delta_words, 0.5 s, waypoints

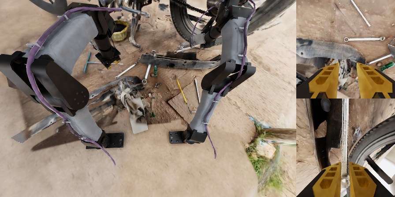R 363 391 526, 13 84 52, -19 -50 85, 13. L -199 402 351, -13 99 11, 70 1 71, 35. Camera 589, 2 94 33, 100 -2 0

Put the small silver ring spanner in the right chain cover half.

R down 47 near 2 tipnear 6 ccw 1 tipleft 1 close 13 L left 12 up 5 away 3 tipaway 2 cw 1 tipleft 3 open 1
